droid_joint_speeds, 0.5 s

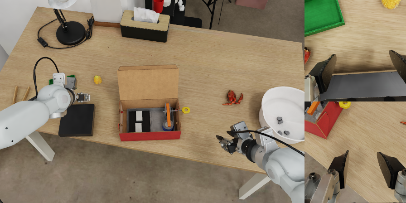R joints 83 35 -133 106 108 -20 -8, 562 -237 153, 53 36 -77, 55 -83 -1, 43. L joints -48 -49 107 -75 -144 24 -28, 690 352 42, 48 8 -88, 17 -99 1, 75. Camera 170 -43 1049, 48 7 -88, 15 -99 0

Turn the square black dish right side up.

[0.00, 0.00, 0.00, 0.00, 0.00, 0.00, 0.00, 0.56, -0.01, 0.08, 0.05, -0.16, 0.15, -0.04, 0.09, 0.25]
